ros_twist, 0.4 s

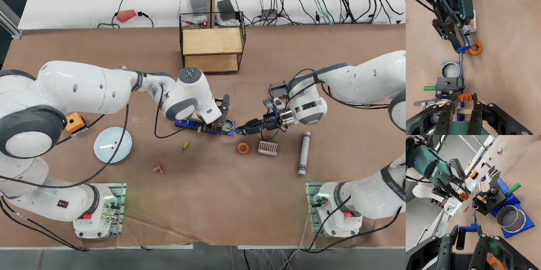R 288 -114 122, -17 93 -32, 63 -15 -76, 40. L 308 12 145, -7 -20 -98, -98 22 3, 30. Camera -57 34 1055, 33 2 -94, -1 -100 -2

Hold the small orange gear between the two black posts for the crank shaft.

right_twist: {linear: {x: 0.000, y: 0.000, z: 0.000}, angular: {x: 0.00, y: 0.00, z: 0.00}}
right_gripper: {position: 0.000}
left_twist: {linear: {x: 0.001, y: -0.001, z: 0.001}, angular: {x: -0.01, y: 0.01, z: 0.00}}
left_gripper: {position: 0.000}
